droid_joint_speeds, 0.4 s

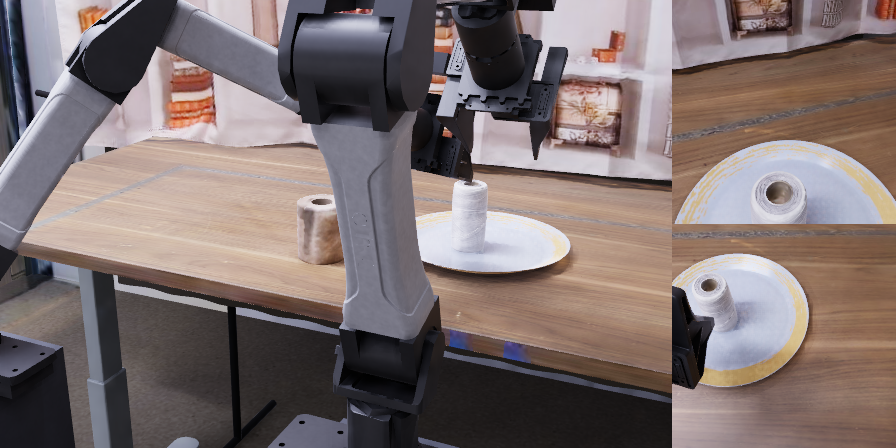R joints -1 73 71 -42 0 -1, 333 -258 223, 72 -2 -70, -2 -100 1, 74. L joints -44 128 100 6 -25 -10, 493 -140 138, 90 -28 -34, -30 -95 0, 74. Camera -590 -483 460, 85 40 -33, 42 -91 0

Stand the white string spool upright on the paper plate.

[0.00, 0.00, 0.00, 0.00, 0.00, 0.00, 0.00, 0.00, -0.03, -0.03, 0.03, 0.01, 0.00, 0.00]
